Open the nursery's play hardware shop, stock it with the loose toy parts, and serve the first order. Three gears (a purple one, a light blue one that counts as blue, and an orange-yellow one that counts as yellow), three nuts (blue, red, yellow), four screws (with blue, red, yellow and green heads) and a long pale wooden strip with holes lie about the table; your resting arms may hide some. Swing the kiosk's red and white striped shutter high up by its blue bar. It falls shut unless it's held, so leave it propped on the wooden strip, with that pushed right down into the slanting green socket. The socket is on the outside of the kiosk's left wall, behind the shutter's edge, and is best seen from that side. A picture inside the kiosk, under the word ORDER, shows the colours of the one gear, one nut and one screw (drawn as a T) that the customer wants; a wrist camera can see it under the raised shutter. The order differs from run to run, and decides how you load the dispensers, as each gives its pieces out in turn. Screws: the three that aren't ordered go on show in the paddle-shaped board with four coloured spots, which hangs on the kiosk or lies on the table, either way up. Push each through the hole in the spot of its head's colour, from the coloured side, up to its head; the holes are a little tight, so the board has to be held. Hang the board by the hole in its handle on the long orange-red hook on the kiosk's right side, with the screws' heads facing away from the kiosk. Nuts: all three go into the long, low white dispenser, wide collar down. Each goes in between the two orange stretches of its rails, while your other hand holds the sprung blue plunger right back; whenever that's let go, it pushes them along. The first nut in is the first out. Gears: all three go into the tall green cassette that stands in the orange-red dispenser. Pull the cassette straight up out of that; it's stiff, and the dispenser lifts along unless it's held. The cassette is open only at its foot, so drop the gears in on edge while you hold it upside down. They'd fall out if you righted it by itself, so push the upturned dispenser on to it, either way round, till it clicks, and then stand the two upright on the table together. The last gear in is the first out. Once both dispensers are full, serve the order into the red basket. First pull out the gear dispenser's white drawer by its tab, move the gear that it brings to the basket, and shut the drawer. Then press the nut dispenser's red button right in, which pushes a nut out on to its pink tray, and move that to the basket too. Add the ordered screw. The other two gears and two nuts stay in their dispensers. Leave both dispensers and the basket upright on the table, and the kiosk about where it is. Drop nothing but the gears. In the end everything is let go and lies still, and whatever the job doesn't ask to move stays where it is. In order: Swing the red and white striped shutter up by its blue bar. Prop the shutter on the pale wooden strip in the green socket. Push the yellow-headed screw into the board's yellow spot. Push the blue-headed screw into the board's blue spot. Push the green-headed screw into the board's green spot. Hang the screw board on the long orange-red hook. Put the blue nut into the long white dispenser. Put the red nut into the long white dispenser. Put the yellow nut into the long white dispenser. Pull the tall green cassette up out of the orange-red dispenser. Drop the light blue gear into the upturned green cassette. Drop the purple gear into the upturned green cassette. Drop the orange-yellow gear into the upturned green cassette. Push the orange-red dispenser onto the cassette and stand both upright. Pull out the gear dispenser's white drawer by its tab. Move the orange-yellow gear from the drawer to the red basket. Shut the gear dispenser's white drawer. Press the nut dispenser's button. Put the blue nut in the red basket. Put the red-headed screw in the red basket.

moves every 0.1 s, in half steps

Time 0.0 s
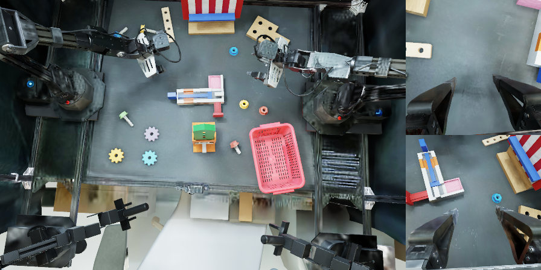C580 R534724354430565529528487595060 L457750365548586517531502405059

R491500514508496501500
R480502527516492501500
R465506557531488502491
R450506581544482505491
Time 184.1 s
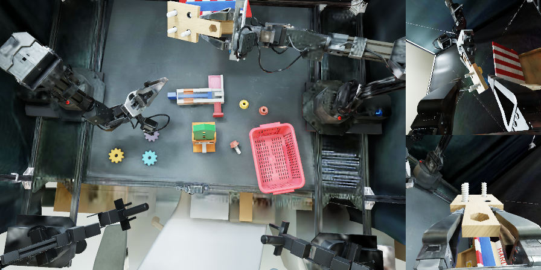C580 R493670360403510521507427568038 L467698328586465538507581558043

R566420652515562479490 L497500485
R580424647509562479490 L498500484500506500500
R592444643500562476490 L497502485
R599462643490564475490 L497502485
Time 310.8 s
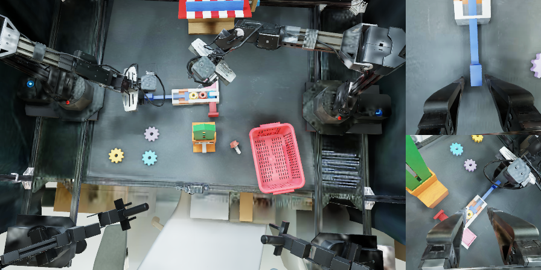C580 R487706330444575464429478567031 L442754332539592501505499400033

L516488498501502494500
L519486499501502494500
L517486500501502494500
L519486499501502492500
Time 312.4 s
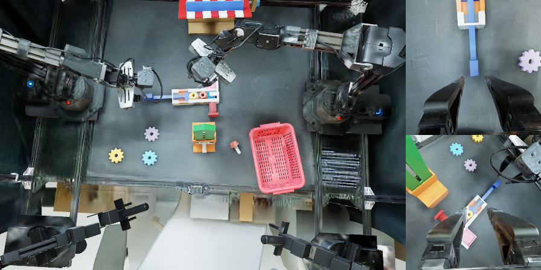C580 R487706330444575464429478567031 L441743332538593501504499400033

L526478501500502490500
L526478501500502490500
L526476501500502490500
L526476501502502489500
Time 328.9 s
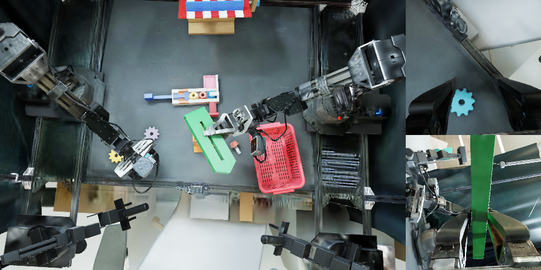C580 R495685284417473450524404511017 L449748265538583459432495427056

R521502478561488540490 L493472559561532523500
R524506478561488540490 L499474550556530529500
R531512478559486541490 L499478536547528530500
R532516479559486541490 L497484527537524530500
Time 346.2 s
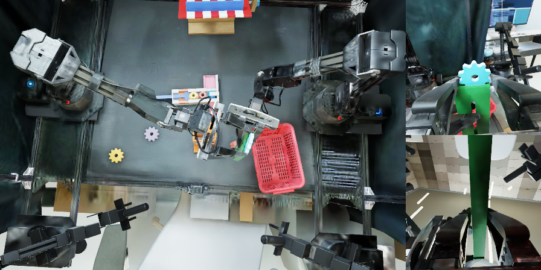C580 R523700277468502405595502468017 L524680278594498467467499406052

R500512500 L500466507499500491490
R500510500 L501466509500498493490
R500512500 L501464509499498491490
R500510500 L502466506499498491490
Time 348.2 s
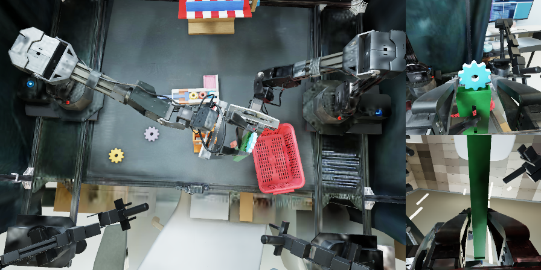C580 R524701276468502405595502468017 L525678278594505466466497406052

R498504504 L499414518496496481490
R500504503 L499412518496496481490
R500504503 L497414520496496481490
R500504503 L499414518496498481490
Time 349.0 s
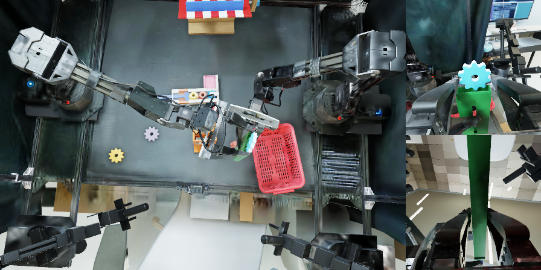C580 R524701276468503405595502468017 L525678278594505466467497406052

R500504503 L499412518496498481490
R498502504 L499414518496498481490
R500502503 L500500500500500500490
R498500504 L500500500
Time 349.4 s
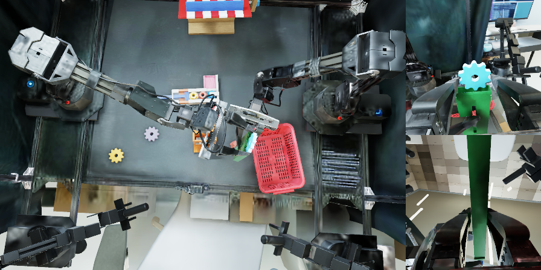C580 R524702276469504405595502469017 L525679278594506466466496406052

R498502504 L500490500
R498494504 L501480502
R498492504 L501478504501500494490
R498492504 L502476506501500494490
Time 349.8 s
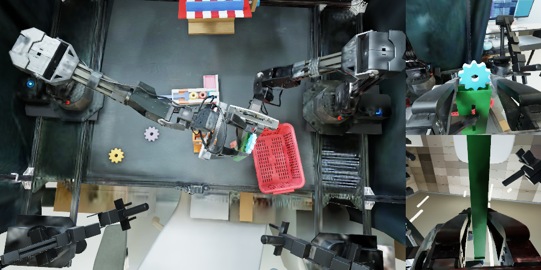C580 R524703276469505405595501469017 L525680277594507466466496406052

R498492504 L502480503
R498492504 L500492500499500498490
R498490504 L500496500
R498490504 L501494502
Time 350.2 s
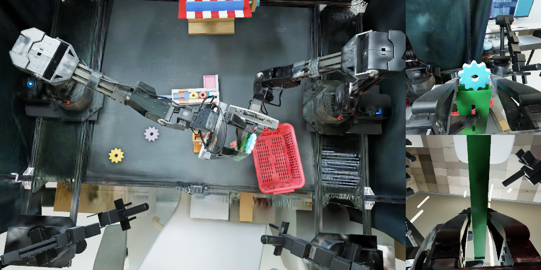C580 R524703276469505405595501469017 L525680277594507466466496406052

R498490504 L501492502
R498490504 L500490500
R497488502 L500490500
R498488504 L500488500
R497488502 L500490500
R497488502 L500488500
R497488502 L500488500
R497488502 L500488500
R497488502 L500488500
R500488503 L500488500
R498488504 L500488500
R498488501 L500488500
R498488504 L500488500
R497486502 L500488500
R497486502 L500488500
R497486502 L500488500
R497488502 L500488500
R500488503 L500488500
R498488504 L500488500
R498488501 L500488500
R498488504 L500488500
R498488504 L500488500
R498488501 L500488500
R498488504 L499486498501500494490
R497488502 L497484500501498492490
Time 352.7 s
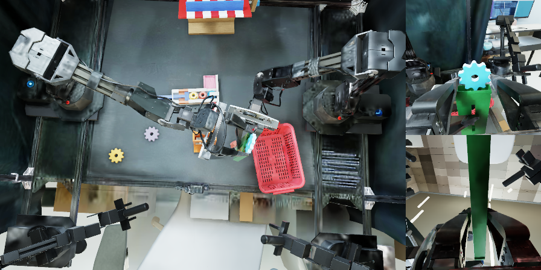C580 R524703276468505405595501468017 L525681278594506467467495406052

R498488501 L496480501501498484490
R500488503 L494474499502498476490
R498490501 L494464502502498476490
R498490501 L494460502502498479490
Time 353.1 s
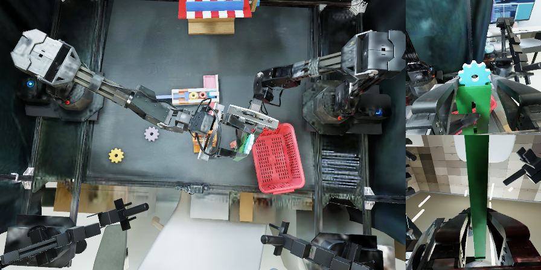C580 R523702276468504405595500468017 L525682278595501468468499405052

R501494502 L497460502500500483490
R501492502 L498462501501500487490
R501494502 L498464501500500490490
R501494502 L498464501499500491490
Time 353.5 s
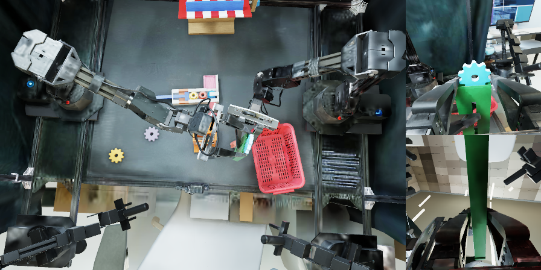C580 R523702276468504405595500468017 L524682278595499468468500405052

R501494502 L498464501500500490490
R501494502 L498464501499500491490
R501494502 L501460504499500491490
R501494502 L504458509499500491490
R501494502 L504460509500500490490
R501494502 L503458508500500490490
R501494502 L503458508500498490490
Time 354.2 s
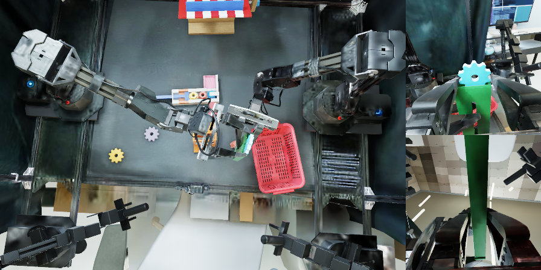C580 R523702276468504405595500468017 L524682278595499467467500405052

R501494502 L502460506499498491490
R501494502 L503458508499498491490
R501494502 L504458505500500490490
R501494502 L504458505500500490490
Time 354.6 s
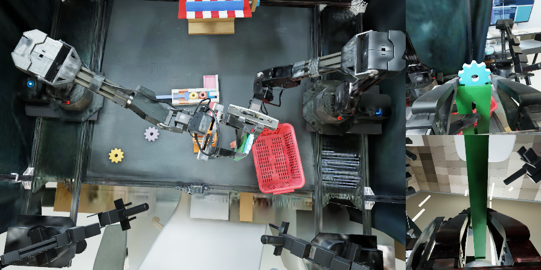C580 R523702277468504405595500468017 L524682278595499467467500405052

R500494500 L504458505500500490490
R500494500 L503458508499498491490
R502494499 L502456506497498490490
R501494502 L503456508497498490490
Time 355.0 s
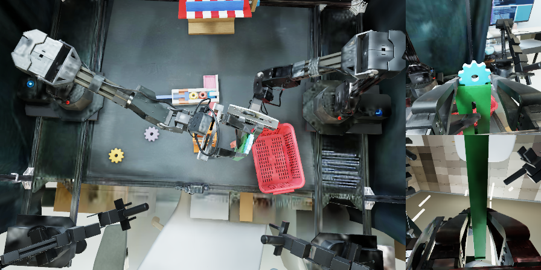C580 R523702277468503405595500468017 L524682278595499467468501405052

R501496502 L504458505499500491490
R502496499 L504458505499500491490
L500500500500500500490
R501494502 L500500500
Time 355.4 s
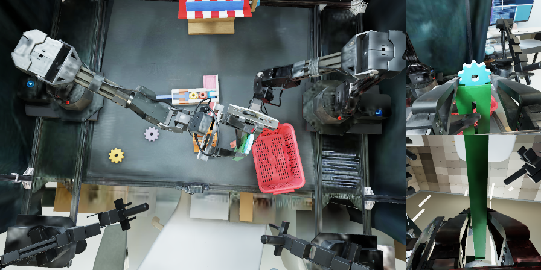C580 R523702277468504405595500468017 L524682278595499467467501405052

R502494499 L500494500
R502494499 L501492502
R502494499 L500490500
R500494500 L501494502
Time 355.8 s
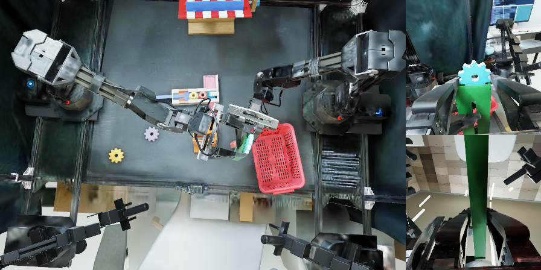C580 R523702277468504405595500468017 L524683278595499468468500405052

R500494500 L501498502500500500490
R502494499 L501500502
R502494499
R500494500
R502496499
R502494499
R502494499
R502494499
R502494499
R502494499
R500494500
R502494499
R502496499
R502494499
R502496499
R502494499
R502496499 L501496504498500497490
R502496499 L501498509498500494490
R502496499 L501498509496500491490
R502496499 L502500513496500491490
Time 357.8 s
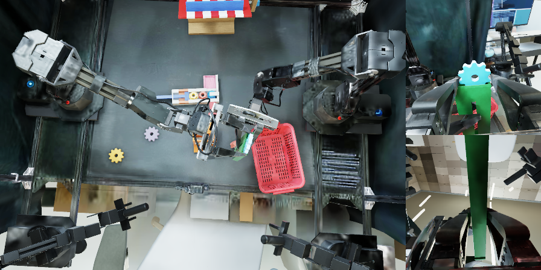C580 R523702277467504406595500467017 L524682278594495467467500405052

R502496499 L501502509496500495490
R502496499 L503498508
R502496499 L502500506
R503496498 L503500508
R502496499 L503498508
R502494499 L503498508
R502496499 L502494506
R502496499 L502488506
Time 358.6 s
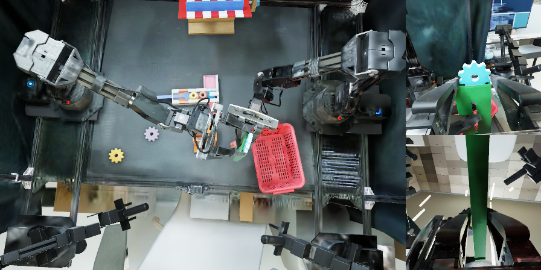C580 R523702277467504406595500467017 L524683278594493467467499406052

R502496499 L502490506
R503496498 L502492506
R503496498 L502492503
R503496498 L502492506
R503496498 L502492506
R502494499 L504494505
R502496499 L502490506
R502496499 L504494505
R502496499 L504494505
R503496498 L502490503
R502496499 L502492506
R502496499 L502494503
R502496499 L504494505
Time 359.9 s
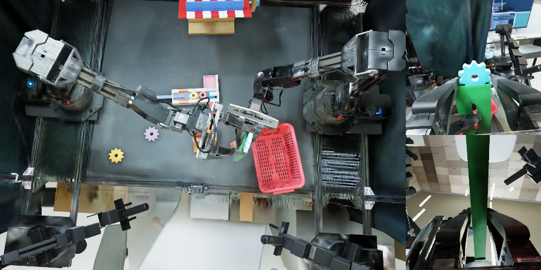C580 R523702277467504406594500467017 L524683278594493467467499406052

R502496499 L504494505502500499514
R503496498 L502494503502500499508
R502496499 L502494503502500499506
L502492503
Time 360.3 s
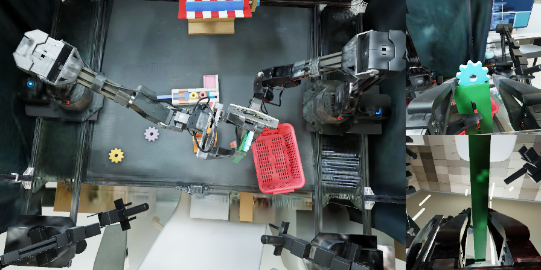C580 R523702277467503406594501467017 L524683279594493467467499406058

L501492502
L501490502
L500490500
L499490498
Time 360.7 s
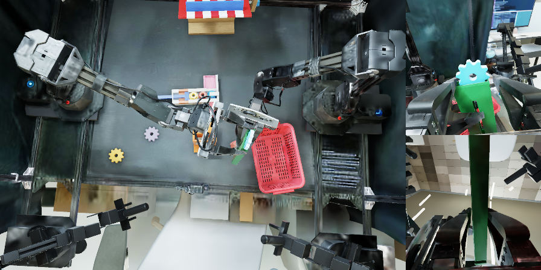C580 R523702277467503406594501467017 L525683280595494468468500405058

L499490496
L498490494
L499490496
L499490496
L499484496
L498478494
L498464497
L498450494
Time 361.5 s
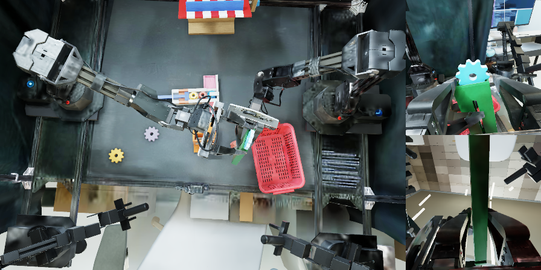C580 R523702277467503406595501467017 L525683280595496468468500405058

L499440496
L498426497497500492500
R502504499 L495424496499500491500
R502504499 L494426499497500490500
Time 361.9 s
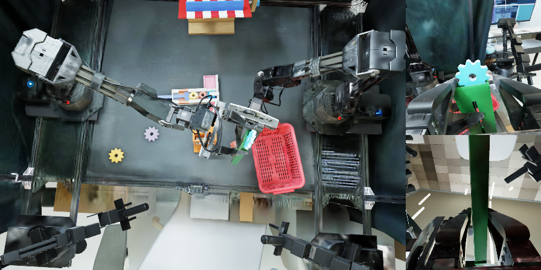C580 R523701277467502406594502467017 L525682279595500468468499405058

R502506499 L482438496503504493500
R502508499 L472450496508506497500
R503508498 L447480492521512509500
R505510496 L423512489532516521500
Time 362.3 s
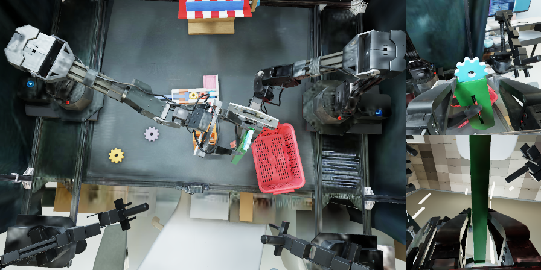C580 R523700277467502406594502467017 L520684279593511465464504407059

R499502513502502499490 L398544492542522531500
R496496525502506499490 L384554500546524536500
R487482557502518496490 L379546516546524533500
R482472580504526495490 L377546528545524532500
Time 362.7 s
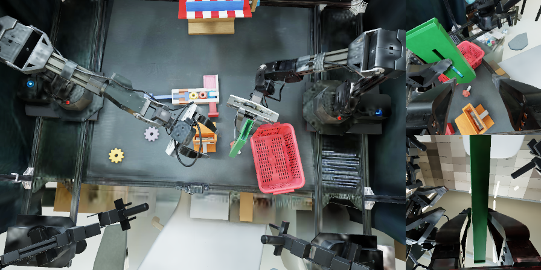C580 R521696284460502408592502460017 L500701279579547460447518417059

R472474597505534494490 L382552531542524531500
R465482605505536494490 L387556535542524531500
R446502599504534492490 L398570537542524534500
R428518592503532493490 L407578533542526534500
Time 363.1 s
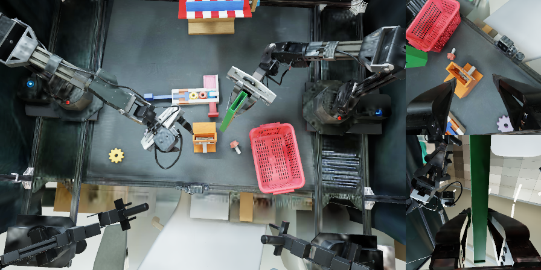C580 R513692302441504420581501441017 L479717285557575466430522432059

R409544583501530492490 L411586535541528537500
R400560580501528492490 L414588535540530538500
R407566573503526493490 L409588541539534543500
R414568569503524493490 L404584545538536546500
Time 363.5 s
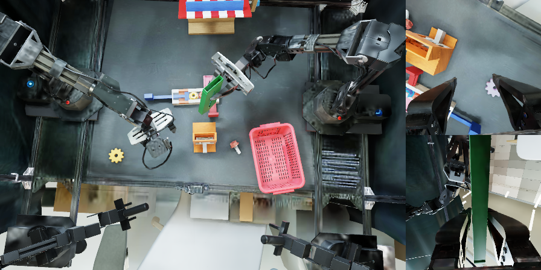C580 R497699316428505431569500428017 L461736293526594480413514453059

R438556550501518494490 L412570542532532541500
R457546536501512494490 L421562538527528537500
R479532515501506494490 L449550525518520524500
R491524504 L472542516511514515500
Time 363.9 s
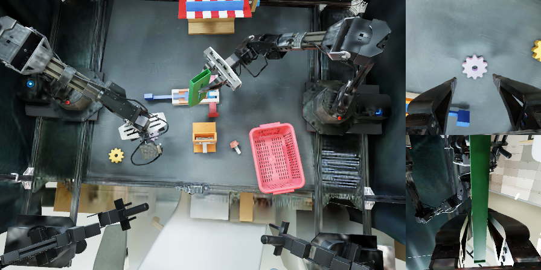C580 R490704323423506437563499423017 L446748299501600493405499468059

R498518497 L494526505504508502500
R499516496 L504514499
R501518494 L514502495498502494500
R501516494 L515496494498502494500
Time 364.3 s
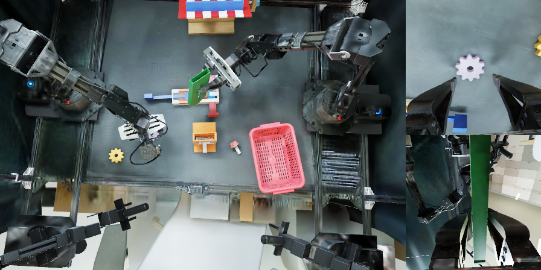C580 R489704323422506437563498422017 L444752300498600495405497470059

R501518494 L515492494497502492500
R499516496 L515488494497502492500
R499518496 L515488494497502492500
R501516494 L515488494497502492500
R501518494 L515488494497500492500
R503516493 L515488494497502492500
R501516494 L514488495498502494500
R501518494 L514488495498502494500
R501516494 L514488495496500495500
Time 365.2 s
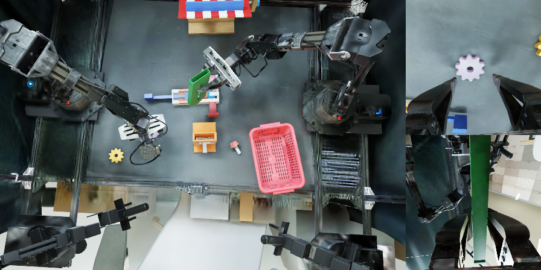C580 R489704323422506437563499422017 L444753300498600496405497470059

R501516494 L515486494497502492500
R501516494 L515488494497502492500
R501516494 L517486493497502492500
R501516494 L515488494497500492500
R501516494 L515488494497500492500
R501518494 L515488494497502492500
R499516496 L515488494497502492500
R501516494 L514488495496500495500
R501516494 L515486494497500492500
R501518494 L515488494497500492500
R503516493 L515486494497502492500
R501518494 L515488494497502492500
R501518494 L514488495498502494500
R503516493 L514488495496500495500
R501518494 L514488495496500495500
R501518494 L515486494497500492500
R501516494 L515488494497502492500
R503516493 L516488495497502492500
R503516493 L515488494497500492500
R501518494 L515488494497502492500
R503516493 L517486493497502492500
R501518494 L515488494497502492500
R501518494 L515488494497502492500
R503516493 L514488495498500494500
R501518494 L515486494497500492500
R501518494 L515486494497502492500
R501516494 L515488494497502492500
R501518494 L515488494497500492500
R501518494 L517490493495500494500
R503516493 L520492493495502494500
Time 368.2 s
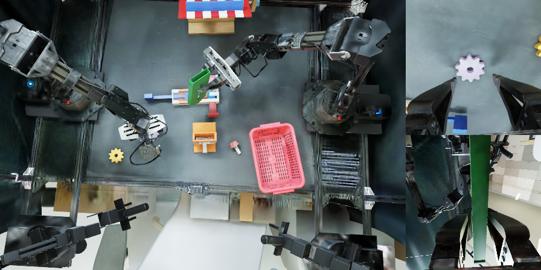C580 R489704323422506437563499422017 L444753300498600495405497470059

R501518494 L521500492497502492500
R501516494 L523508491497500492500
R501518494 L526514491497500492500
R501518494 L521516492498502494500
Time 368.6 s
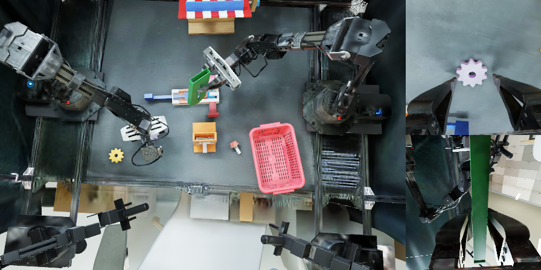C580 R489704323422506437563499422017 L445756299498600495405497470059

R503518493 L520512493497502492500
R503516493 L516506495495500494500
R501516494 L515498494495500494500
R501516494 L516494495498500494500
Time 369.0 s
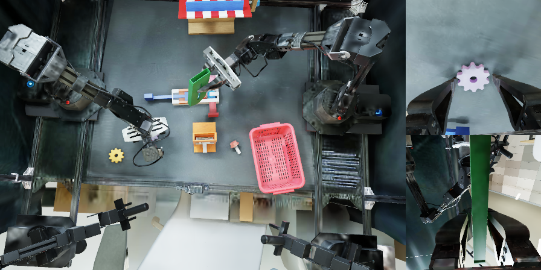C580 R489704323422506437563499422017 L446758299499600495404497471059

R503518493 L516492495498500494500
R503516493 L515492497498502494500
R501516494 L510498497498500494500
R501518494 L507502500498500494500
R501518494 L507500500498500494500
R503516493 L507500500
R503516493 L507498500
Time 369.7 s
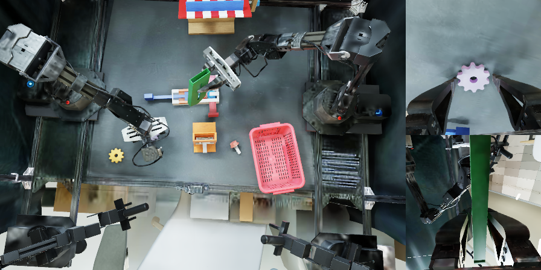C580 R489704323422506437563498422017 L446759299500600494404498471059

R503516493 L507498500
R503516493 L507500500
R501514494 L509500499
R501514494 L509498499
R501514494 L509498499
R503512493 L509498499
R501512494 L509498499
R501512494 L509498499
R503512493 L509498499
R503512493 L509498499
R501512494 L509498499
R501512494 L509498499
R501512494 L509498499498500497480
R503512493 L506498498498500497480
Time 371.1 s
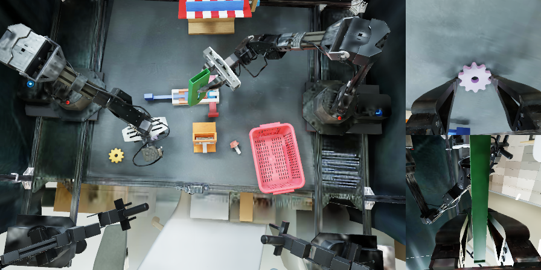C580 R489704323422506437563498422017 L446759299501600494404499471052

R501510494 L506498498498500497487
R503512493 L503498498499500498488
R503512493 L506498498499500498488
R503512493 L504498499
R501512494 L506498498
R501512494 L506498498
R503512493 L506498498
R501510494 L504490499
R503512493 L506480498
R503512493 L504462499
R501512494 L508442497496500495490
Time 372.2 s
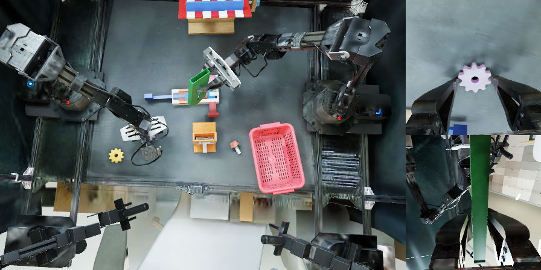C580 R489704323422506437563498422017 L443757300497600496405496471052

R503512493 L516422498486490498490
R503512493 L521410502477482499490
R503512493 L520404510464470504490
R503512493 L519398513453464507490
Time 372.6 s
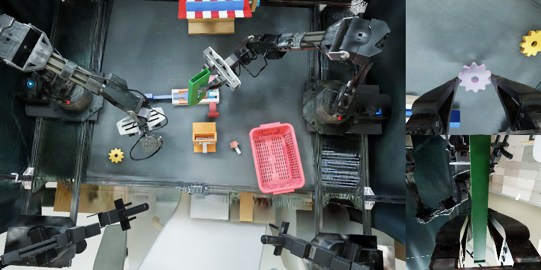C580 R489704323422506437563498422017 L442745302491598482409485461052

R501512494 L524390510442462502490
R503512493 L531380505436460497490
R501510494 L538368505432464488490
R501512494 L544358505432466481490
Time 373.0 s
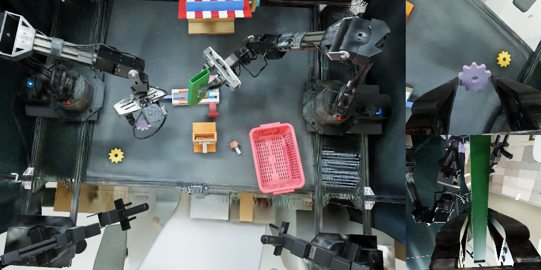C580 R489704323422506437563498422017 L444728303497584446420465451052

R501510494 L548348512433470469490
R503512493 L550342518436472463490
R503510493 L550338528442476453490
R503510493 L546336536446476450490
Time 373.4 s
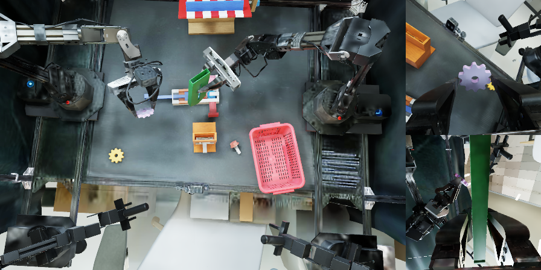C580 R489704323422506437563499422017 L451704306520556420421461453052

R501508494 L555344539456478446490
R503510493 L567352541463480445490
R503510493 L589370541468482446490
R503510493 L608384543471482450490
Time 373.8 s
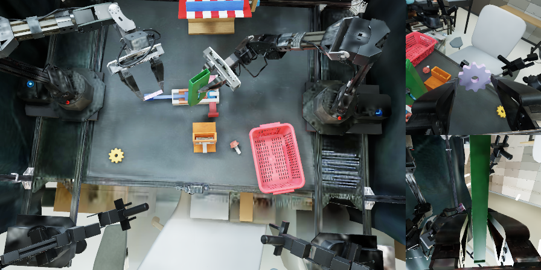C580 R489704323422507437563499422017 L462683313541528413417472452052

R502510496 L621400548476480453490
R501508494 L628408553477478455490
R502510496 L624420558478476459490
R501510494 L615428563480476462490
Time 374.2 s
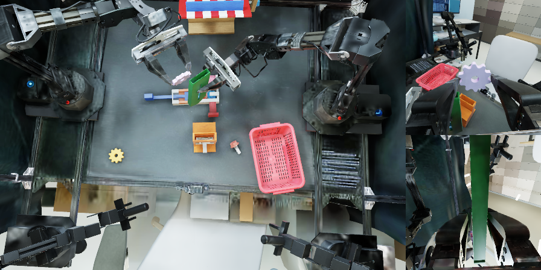C580 R489705323422507437563499422017 L483673320554505416418482446052

R502510496 L590454556483480470490
R501508494 L564474545490482475490
R503508493 L534496527495488484490
R501508494 L516508518499492488490
